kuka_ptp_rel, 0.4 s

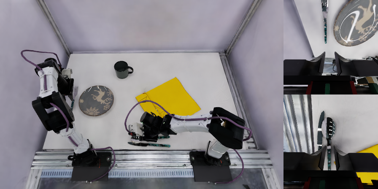R joints 67 94 47 -15 -12 -24, 111 15 18, -2 52 -86, 100 7 2, 30. L joints 24 104 92 -71 2 21, 299 447 133, 11 2 -99, 6 -100 -1, 36. Camera -169 26 956, 51 2 -86, 0 -100 -2

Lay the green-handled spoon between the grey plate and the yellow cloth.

R: GRIP(29.6)
L: PTP_REL {A1 0.00, A2 0.11, A3 0.02, A4 0.04, A5 -0.07, A6 0.06}
L: GRIP(36.7)
